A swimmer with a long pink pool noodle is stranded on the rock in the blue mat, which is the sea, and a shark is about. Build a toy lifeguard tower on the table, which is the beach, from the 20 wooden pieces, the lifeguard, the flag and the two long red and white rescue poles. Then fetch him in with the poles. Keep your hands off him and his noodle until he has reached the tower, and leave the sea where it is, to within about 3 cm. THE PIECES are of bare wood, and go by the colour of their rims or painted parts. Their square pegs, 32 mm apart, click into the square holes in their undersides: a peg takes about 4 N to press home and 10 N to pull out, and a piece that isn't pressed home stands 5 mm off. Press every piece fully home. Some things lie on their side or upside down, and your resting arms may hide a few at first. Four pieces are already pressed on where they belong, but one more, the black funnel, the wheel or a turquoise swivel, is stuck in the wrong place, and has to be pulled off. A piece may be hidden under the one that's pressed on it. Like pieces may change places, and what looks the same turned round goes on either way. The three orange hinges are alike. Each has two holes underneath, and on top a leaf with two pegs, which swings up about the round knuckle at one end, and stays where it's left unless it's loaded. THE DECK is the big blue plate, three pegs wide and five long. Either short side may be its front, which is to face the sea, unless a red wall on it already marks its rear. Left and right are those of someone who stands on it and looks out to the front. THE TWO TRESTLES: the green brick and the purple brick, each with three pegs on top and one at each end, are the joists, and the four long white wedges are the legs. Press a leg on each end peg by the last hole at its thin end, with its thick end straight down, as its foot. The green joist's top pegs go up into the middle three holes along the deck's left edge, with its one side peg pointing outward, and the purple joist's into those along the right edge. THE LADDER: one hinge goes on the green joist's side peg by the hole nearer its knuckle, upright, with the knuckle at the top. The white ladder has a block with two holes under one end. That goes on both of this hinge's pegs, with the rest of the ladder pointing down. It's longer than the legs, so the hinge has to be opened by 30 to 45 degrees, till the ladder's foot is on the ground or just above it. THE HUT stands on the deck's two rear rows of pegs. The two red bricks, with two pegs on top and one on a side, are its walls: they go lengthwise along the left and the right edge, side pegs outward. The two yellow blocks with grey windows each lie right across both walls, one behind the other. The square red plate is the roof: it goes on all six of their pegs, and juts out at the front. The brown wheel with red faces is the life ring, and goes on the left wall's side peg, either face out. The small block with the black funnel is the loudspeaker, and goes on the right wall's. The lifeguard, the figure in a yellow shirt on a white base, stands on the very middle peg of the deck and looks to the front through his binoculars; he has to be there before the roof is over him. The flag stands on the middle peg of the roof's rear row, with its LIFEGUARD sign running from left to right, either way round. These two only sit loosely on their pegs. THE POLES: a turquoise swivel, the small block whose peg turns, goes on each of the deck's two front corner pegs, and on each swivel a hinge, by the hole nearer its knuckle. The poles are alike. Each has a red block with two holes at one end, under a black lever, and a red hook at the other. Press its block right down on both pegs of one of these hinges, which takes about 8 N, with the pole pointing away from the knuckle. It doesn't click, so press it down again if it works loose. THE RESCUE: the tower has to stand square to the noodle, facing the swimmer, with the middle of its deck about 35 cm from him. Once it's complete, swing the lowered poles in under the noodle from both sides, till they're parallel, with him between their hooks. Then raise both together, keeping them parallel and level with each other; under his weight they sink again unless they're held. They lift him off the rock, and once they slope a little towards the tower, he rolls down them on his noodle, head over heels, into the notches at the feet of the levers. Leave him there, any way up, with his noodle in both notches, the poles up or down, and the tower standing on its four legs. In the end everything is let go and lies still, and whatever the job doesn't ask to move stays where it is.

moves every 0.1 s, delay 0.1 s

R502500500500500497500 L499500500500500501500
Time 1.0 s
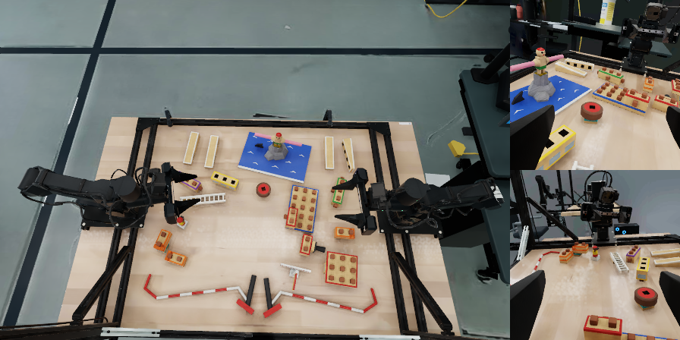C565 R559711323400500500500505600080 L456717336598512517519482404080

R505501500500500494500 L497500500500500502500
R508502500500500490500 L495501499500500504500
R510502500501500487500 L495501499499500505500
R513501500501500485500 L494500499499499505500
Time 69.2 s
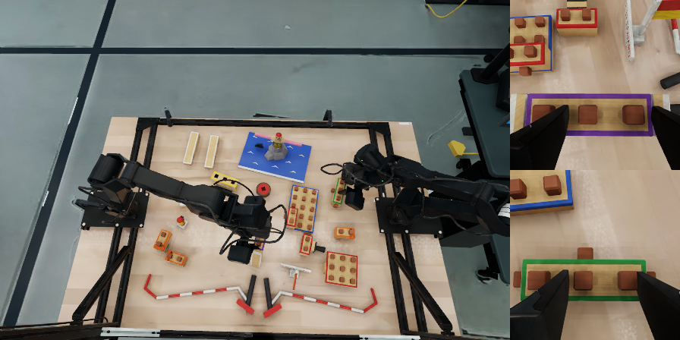C565 R578751351453587515531500595045 L505724301544588484475495403059

L493488501
L493489503501501501500
L493490506
L493488507502501500500
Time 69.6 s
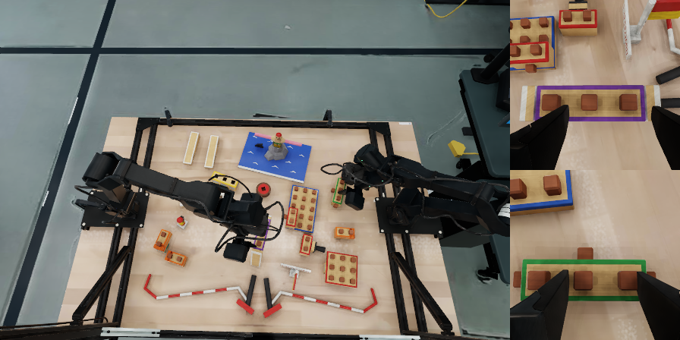C565 R578751351453587515531500595045 L503719302544589484475495403059

L493489507
L493490505502501500500
L495494509503503501500
L497499513504504501500
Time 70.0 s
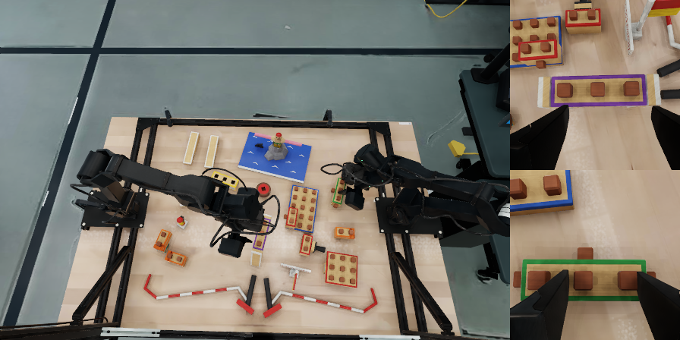C565 R578751351453587515531500595045 L500715304543589485473497404059

L497501516505505501500
L497501514505505501500
L497501515505505502500
L498500511504504501500
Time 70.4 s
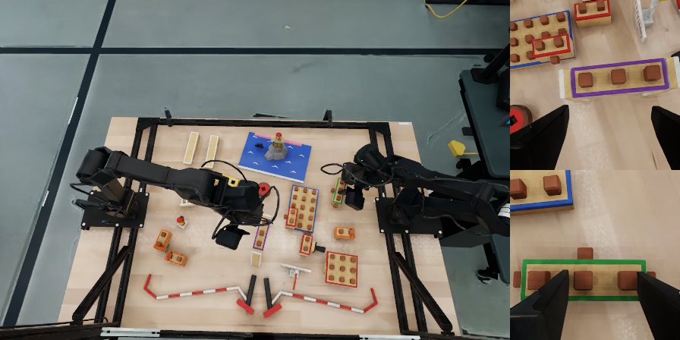C565 R578751351453587515531500595045 L499715310541590488466503406059

L498501511504504501500
L497503513505504502500
L497503515505504502500
L497503514505505502500
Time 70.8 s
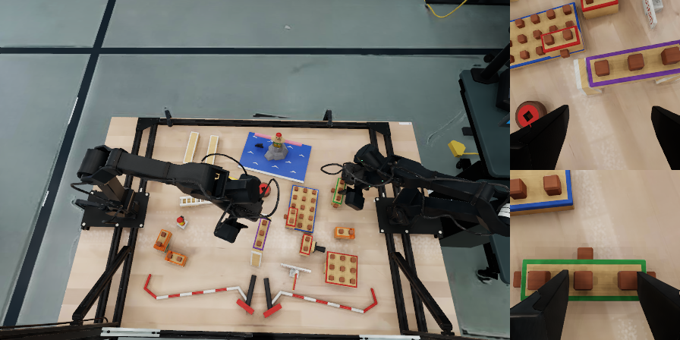C565 R578751351453587515531500595045 L498716315539592491461508408059

L497503515505505501500
L497503512503504501500
L497503512503504502500
L497503513504505502500
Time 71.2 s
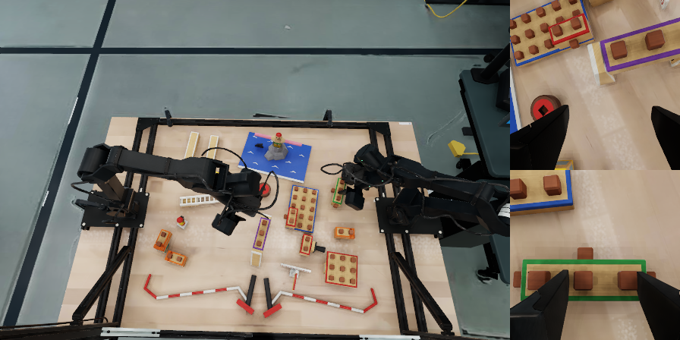C565 R578751351453587515531500595045 L497717320537593494455512412059

L497503514505505502500
L496504514505506502500
L496503514504505502500
L497503511503504502500
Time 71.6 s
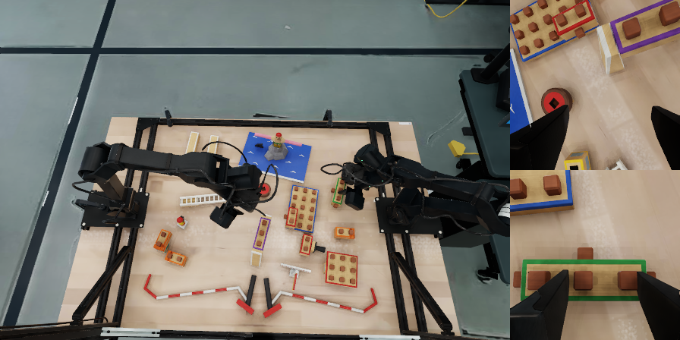C565 R578751351453587515531500595045 L496718325534594497448516416059

L497503511503504502494
L496504512504505502494
L495505514504506503500
L495504514504506503500
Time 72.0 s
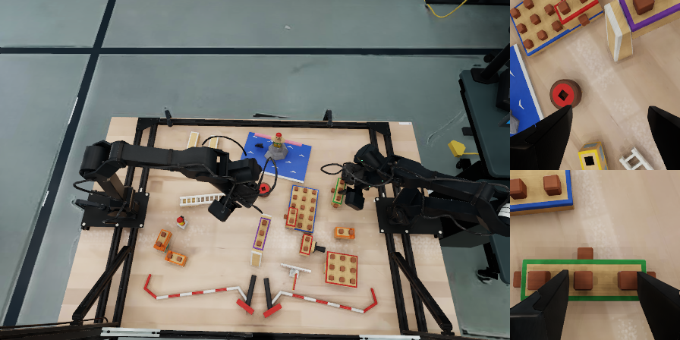C565 R578751351453587515531500595045 L494719330531595499442518421053

L495504514504506502500
L497503510503504502500
L496504510503504502500
L495503512503505502500
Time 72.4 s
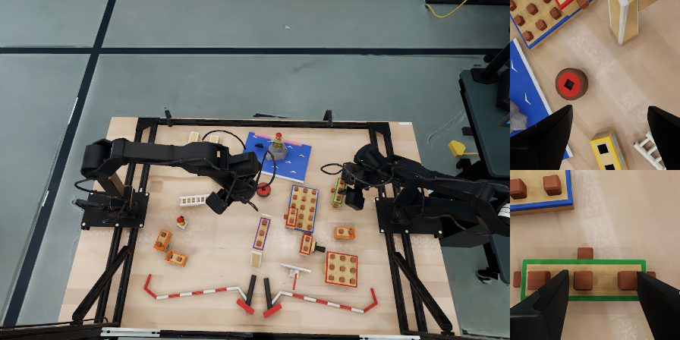C565 R578751351453587515531500595045 L493720335528596501435520426053

L494505514503506503500
L495503514503506503500
L494504514503506503500
L496503510503504502500
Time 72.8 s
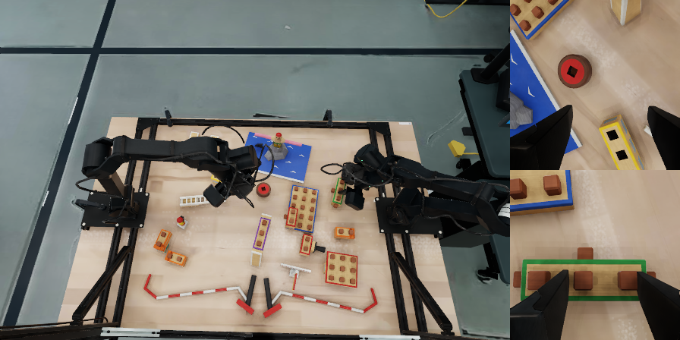C565 R578751351453587515531500595045 L490722341525597503428520433053

L495504510503504502500
L494504511502505503500
L493504513502506503500
L493504513503507503500
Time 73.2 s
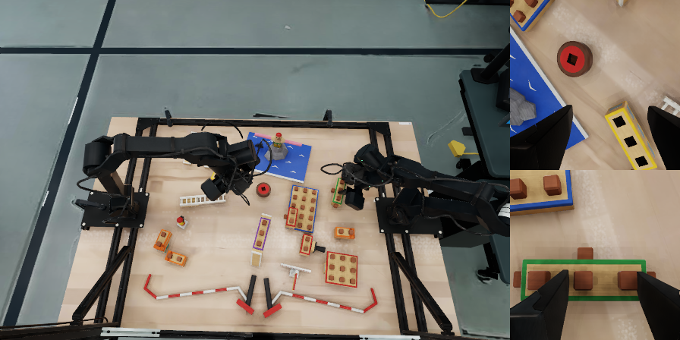C565 R578751351453587515531500595045 L489723345522597504424520438053

L493505513503507503500
L496503509502505502500
L495503509502504502500
L493505510502505503500
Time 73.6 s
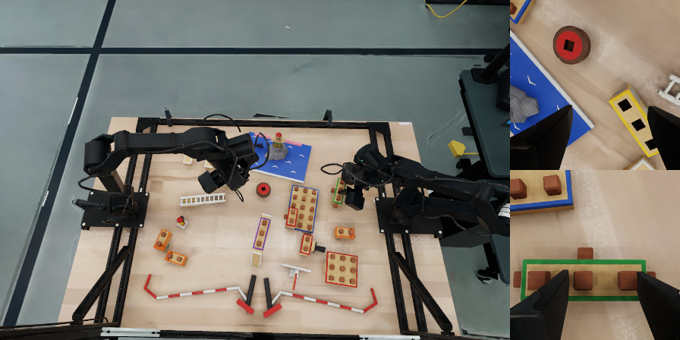C565 R578751351453587515531500595045 L486724349520598506419520445053

L491505512502506504500
L491505512502506504500
L492505512502507503500
L495504508501505502500
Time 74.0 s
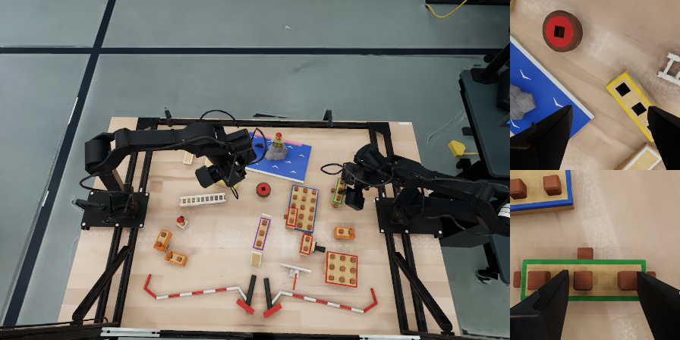C565 R578751351453587515531500595045 L483726353516598506414517453053

L494503508501505503500
L493504510502505503500
L491505512502506503500
L490505511501507504500
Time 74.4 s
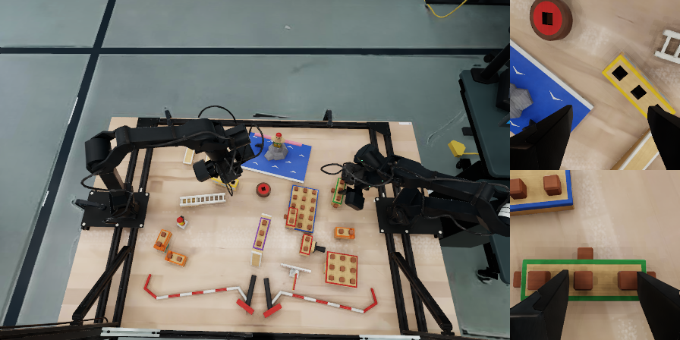C565 R578751351453587515531500595045 L481727357513599507410515460053

L491504511501507503500
L494503508501505502500
L494504507501504502500
L492504509501505503500
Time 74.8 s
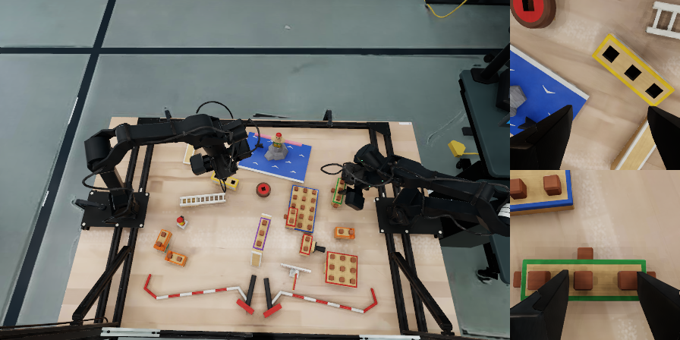C565 R578751351453587515531500595045 L478728361511599508406513468053

L490505511501507504500
L489505510500507504500
L490506510500507503500
L493504507500505502500
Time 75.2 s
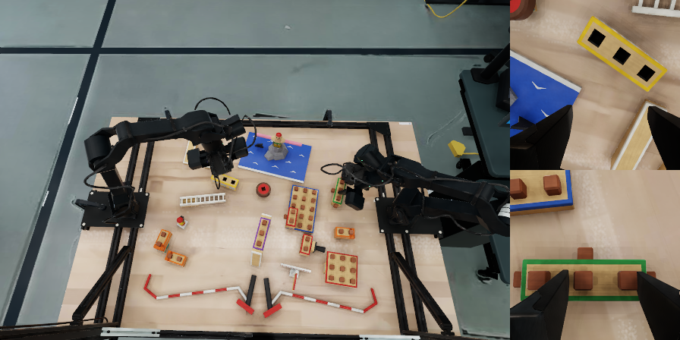C565 R578751351453587515531500595045 L474730365507599508403509476053

L493504506500505502500
L492504508500505503500
L489506510500506503500
L489505510500507503500
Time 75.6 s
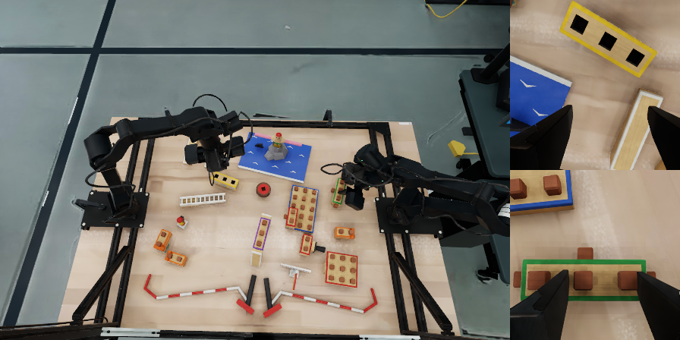C565 R578751351453587515531500595045 L471731368505600507402506483053

L489505509500507503500
L493503506500505502500
L493505505500505502500
L491506507500505503500
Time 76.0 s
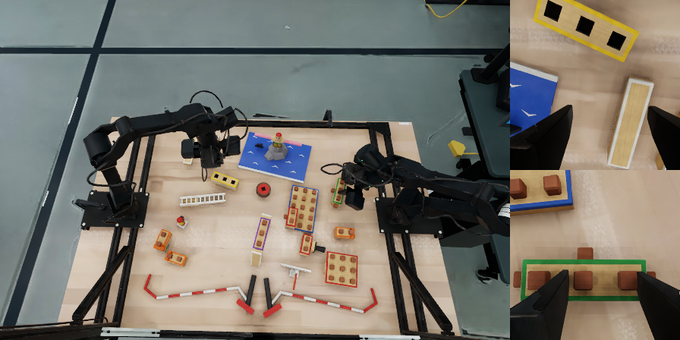C565 R578751351453587515531500595045 L467733371502600507400503492053

L490506507500506503500
L491506507500506502500
L492506506499505502500
L493504506499504502500
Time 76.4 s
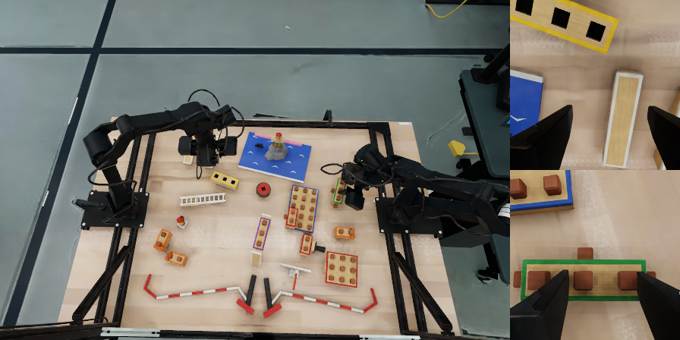C565 R578751351453587515531500595045 L464735374500600506400500500053

L494504505499504502500
L495505503500503501500
L497506502
L497506501500502501500
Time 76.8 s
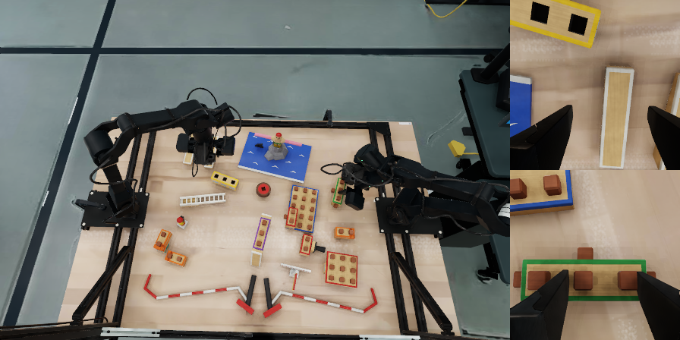C565 R578751351453587515531500595045 L462737375498600505400498505053

L498505502
L497505501
L497505502499501500500
L498505502
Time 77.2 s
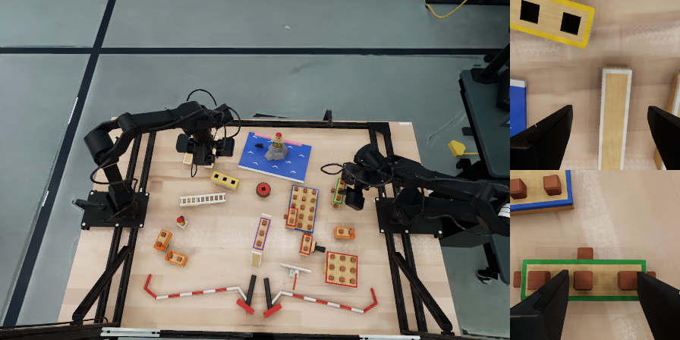C565 R578751351453587515531500595045 L461739376498600505400497507053

L497505502500502501500
L498505501
L498504501
L498505501500501501500
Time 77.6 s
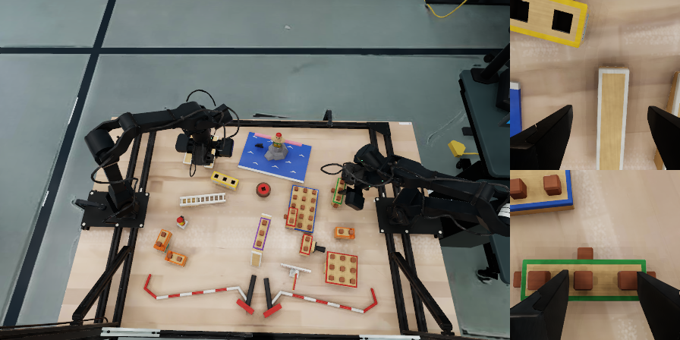C565 R578751351453587515531500595045 L460740376497600505400497509053

L497505501
L497505501499502501500
L497505501
L498503501
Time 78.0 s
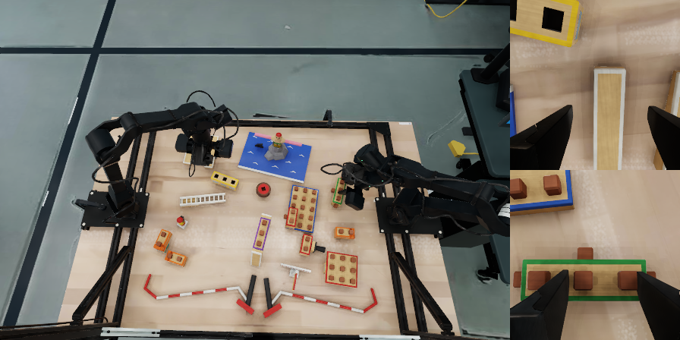C565 R578751351453587515531500595045 L459742377496600505401496511053

hold
hold
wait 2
L500506500
L500511500
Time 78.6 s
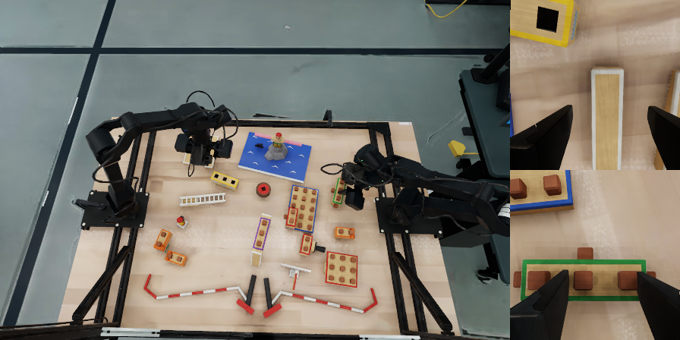C565 R578751351453587515531500595045 L459743377496600504401496511053

L500513500
L500508500
L500507500
L500508500
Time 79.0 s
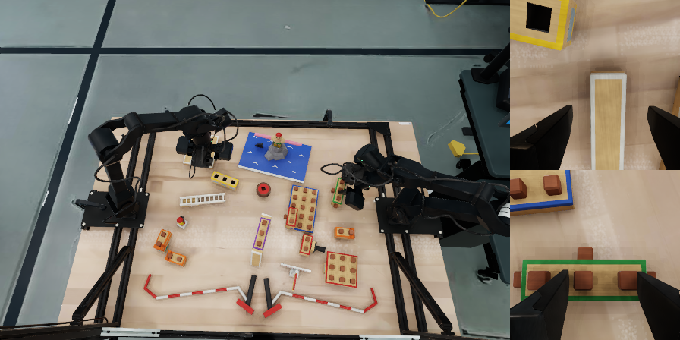C565 R578751351453587515531500595045 L459747377496600504401496511053

L500510500
L500509500
L500507500
L500506500
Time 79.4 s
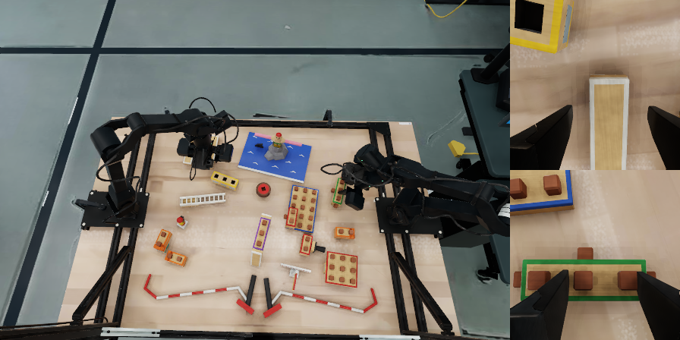C565 R578751351453587515531500595045 L459750377496600504401496511053

L500505500
L500505500
L500505500
L500506500
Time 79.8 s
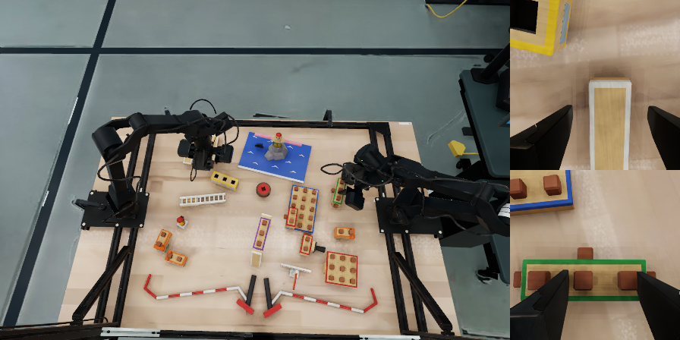C565 R578751351453587515531500595045 L459752377496600504401496511053

L500505500
L500505500
L500505500
L500505500
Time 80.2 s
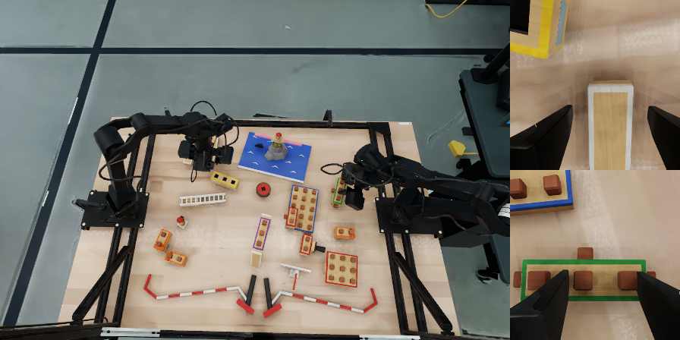C565 R578751351453587515531500595045 L459754377496600504401496511053

L500505500
L501505500
L500505500
L499504500
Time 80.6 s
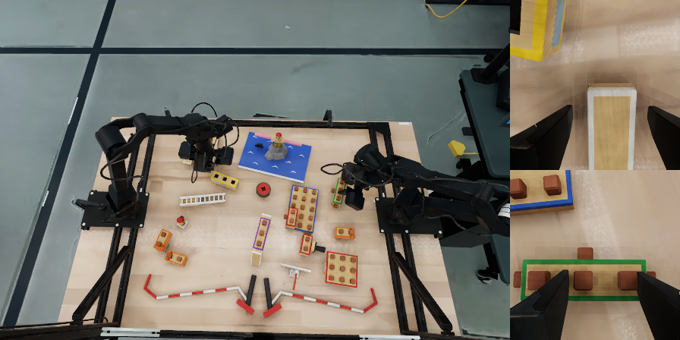C565 R578751351453587515531500595045 L459756377496600504401496511053

L499502500500500500460
L500501500500500500460
L500501500500500500460
L500500500500500500470
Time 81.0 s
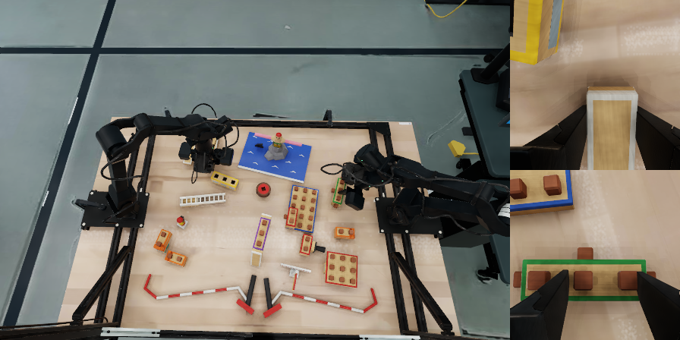C565 R578751351453587515531500595045 L459757377496600504401496511031

L500501500500500500469
L500500500500500500469
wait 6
R496496502501498500490 L500495500
R492491503503496501490 L500491500
R490489504504494501490 L500489500
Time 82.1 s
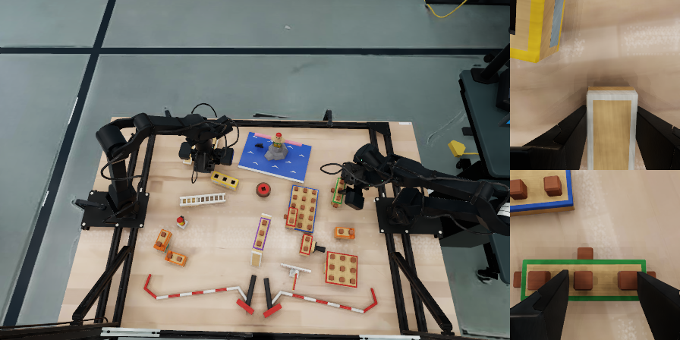C565 R577750352452587515528499596045 L459755377496600504401496511031

R489489504504494501490 L501489500
R489489505504494501490 L501489500
R489488504504494501490 L501488500
R490489504503495501490 L500488500
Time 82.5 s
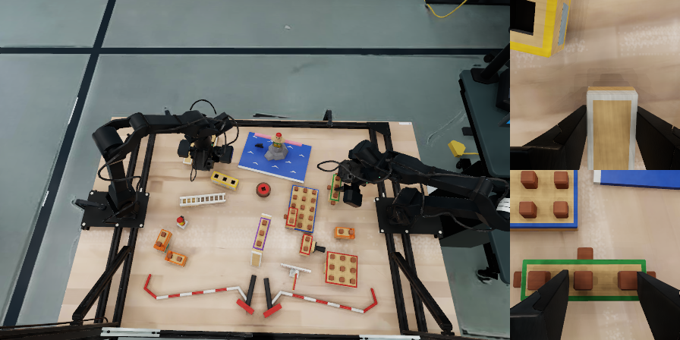C565 R574746353450585515521495598045 L459752377496600504401496511031

R490490504503495501490 L500489500
R490490504504494501490 L502489500499498498490
R489489503504494501490 L505488500499496497490
R488489503504494501490 L505488499498495497490
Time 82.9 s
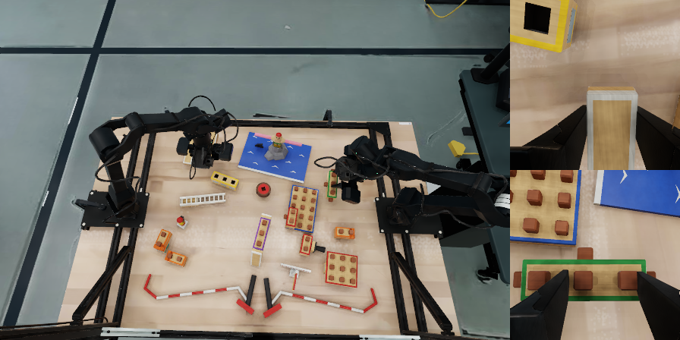C565 R570742355448584515513490599045 L459747377497600503401497510031

R488490503504494501490 L505488499498495497490
R488490504504494501490 L505488499498495497490
R491491503503496500490 L504491499499496498490
R491491503503496500490 L505492499499496498490
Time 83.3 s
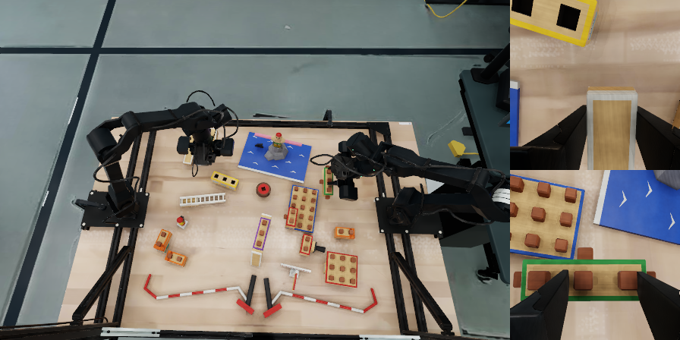C565 R565739356446583515505485599045 L461743377501600501400501503031

R489491503504495501490 L505491499498495497490
R488490503505494501490 L506489499497494496490
R488490503504494501490 L506490498497494496490
R487489503504494501490 L506491498497494496490
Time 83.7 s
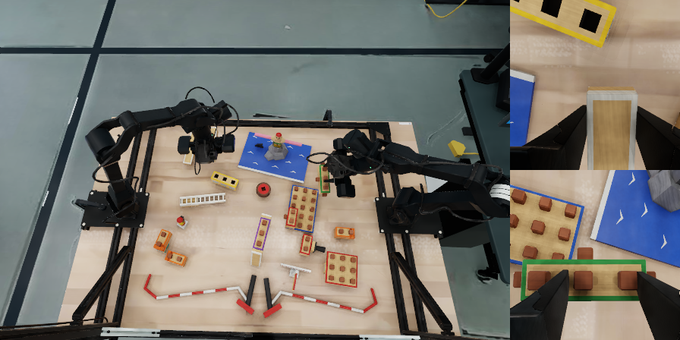C565 R561735357445582515498481598045 L463739376505600498400504496031

R491493502503495501490 L504493499498495498490
R490493502504495501490 L505493499498496498490
R489492503504495501490 L506492498498495497490
R487490502504494502490 L506491498497494496490
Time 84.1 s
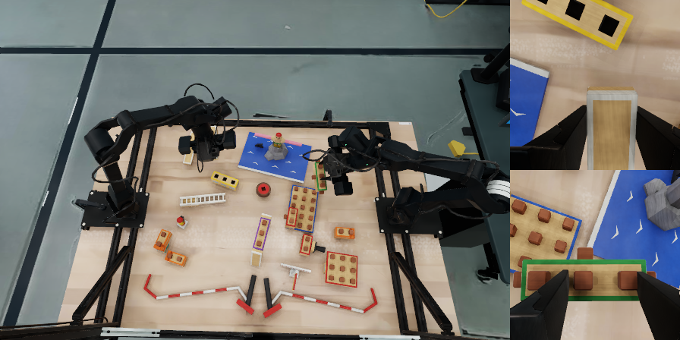C565 R557733358443581515491476597045 L465736376508600495401508489031

R487490502504494501490 L506490498497494496490
R486490502505494501490 L506490499497494497490
R490493502504496501490 L504494499498496498490
R491494502503496501490 L504494499498496497490
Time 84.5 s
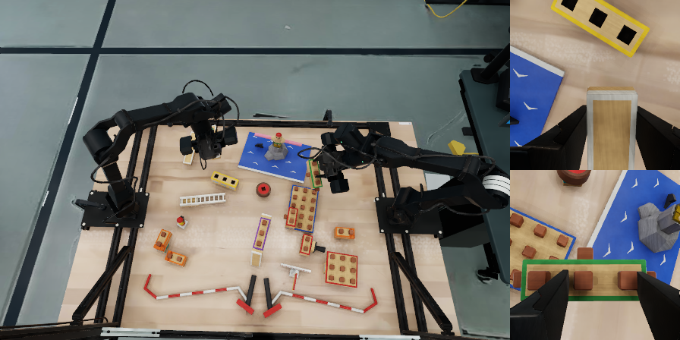C565 R552729359441579514483470594045 L467733375513599492403511479031

R489493501503495501490 L505493498497495497490
R486491501504494502490 L506491498496494497490
R486492501505494501490 L506490498496494497490
R486492502505494501490 L506491498496494496490
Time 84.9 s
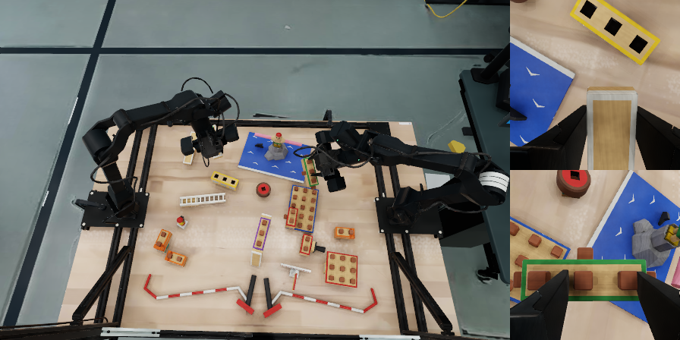C565 R547727360439578514477465591045 L469730374518598489405514472031

R491494502503496501490 L504494498498496498490
R491494501503496501490 L504494499498496498490
R488494501504495501490 L505492499497495497490
R485492500505494502490 L506490498496494497490
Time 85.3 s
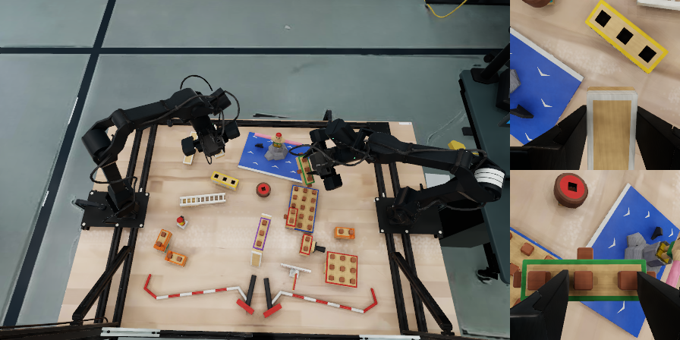C565 R543725360437577513471461588045 L471727374522597486408516465031

R486493500505494502490 L506490498496494497490
R486492501505494501490 L505490498496494497490
R491495501503496500490 L503494498497496498490
R491495501504496501490 L504493499497496498490
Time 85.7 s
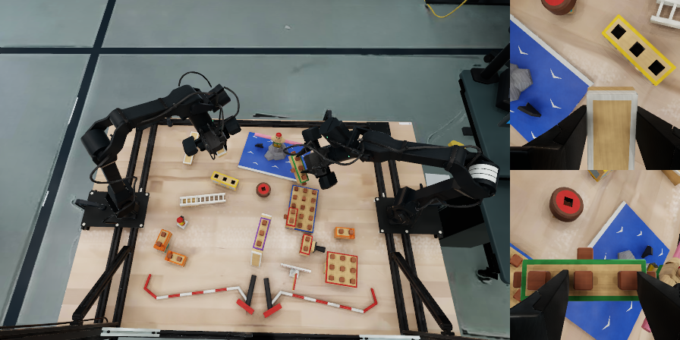C565 R538723361435575513465456583045 L473724373526595483411517458031

R488496500504495501490 L505492498496496497490
R485494499505494502490 L505490498495495497490
R485493500505494502490 L505490498495494497490
R485494500505494502490 L506490498496494497490
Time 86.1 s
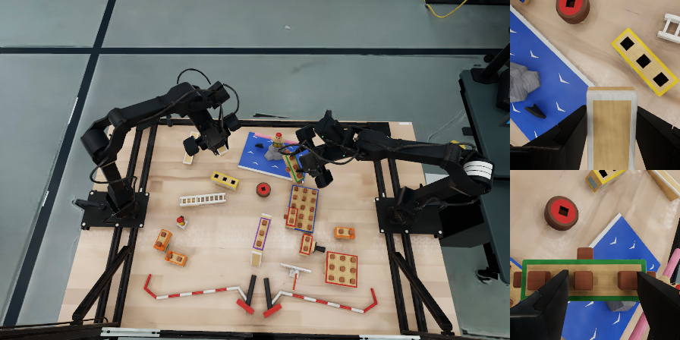C565 R533721361433573512460451578045 L475721373530593480414517451031

R491496500503497501490 L504494498498497498490
R491497500503497501490 L503493499497497498490
R488496499504495501490 L504491498496495497490
R485495499505494501490 L505490497495494497490
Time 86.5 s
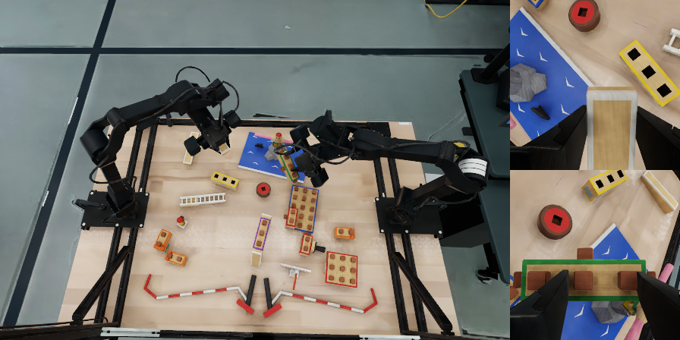C565 R529720361432572511457447573045 L476718372534591477418517446031

R485494499505494502490 L506490497495494497490
R485495499505494502490 L506490498495495497490
R485496499505494502490 L505490497495495498490
R485496499505495502490 L505489497495495498490
